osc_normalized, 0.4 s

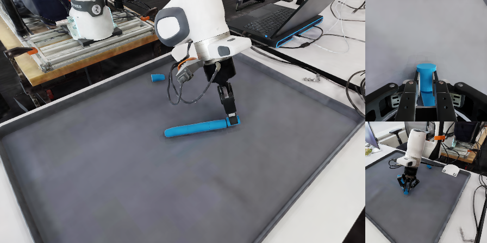R 677 52 30, 51 -3 -86, 62 -68 39, 19. Camera 926 -347 478, -53 46 -71, 65 76 1

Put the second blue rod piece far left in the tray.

[0.033, 0.062, 0.078, -0.001, 0.029, 0.034, 1.00]
